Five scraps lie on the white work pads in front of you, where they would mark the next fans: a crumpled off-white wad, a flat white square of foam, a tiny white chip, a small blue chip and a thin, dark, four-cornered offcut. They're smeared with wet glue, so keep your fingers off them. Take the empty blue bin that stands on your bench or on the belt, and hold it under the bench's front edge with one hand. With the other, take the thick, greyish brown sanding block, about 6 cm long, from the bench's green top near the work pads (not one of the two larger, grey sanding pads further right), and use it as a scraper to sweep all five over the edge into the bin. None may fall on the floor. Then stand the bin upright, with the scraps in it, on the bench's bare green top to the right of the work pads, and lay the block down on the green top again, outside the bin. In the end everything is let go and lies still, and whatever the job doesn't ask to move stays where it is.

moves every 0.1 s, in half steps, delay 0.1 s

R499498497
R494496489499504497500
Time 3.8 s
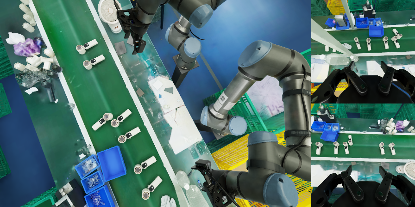C581 R468666350456587479456500590088 L544665199458588478458503591087

R486492475498508495500
R476486458494512493500
R468482445493516491500
R460480431492520488500
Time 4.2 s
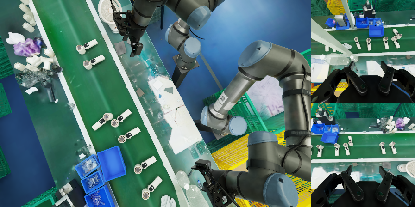C581 R464664344458588479462504592088 L544665199458588478458503591087

R456482416492524486500
R450486403492526486500
R447490389491530486500
R441496376491532484500
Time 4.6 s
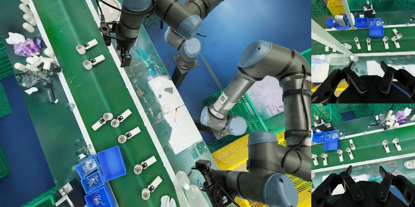C581 R455661327462591481478511597088 L544665199458588478458503591087

R440506363490536481500
R438516351492538482500
R440528341492542482500
R443542334494542483500
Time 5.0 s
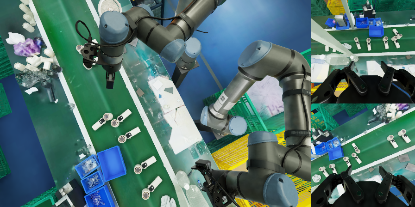C581 R444664301468594484503518598088 L544665199458588478458503591087

R447554329495544481500
R452570322495544481500
R459582321496546483500
R465598321497546486500
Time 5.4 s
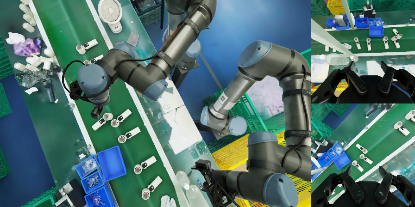C581 R435675269476596489533519593088 L544665199458588478458503591087

R474612325499546487500
R483624330499546487500
R492630338501546487500
R500638347502546490500
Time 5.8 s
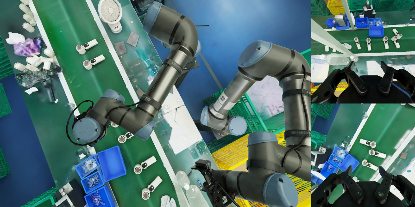C581 R431696238481598494560516579088 L544665199458588478458503591087

R506642358502544490500
R514646372503542493500
R519644385503538493500
R525640398504536495500
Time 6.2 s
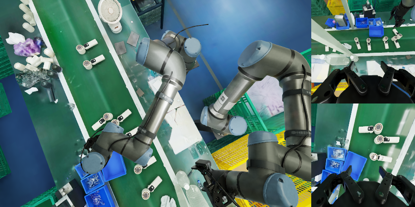C581 R433722215486599501579511560088 L544665199458588478458503591087

R526632411504534495500
R527622425503530497500
R526608439503526497500
R523596451503522499500
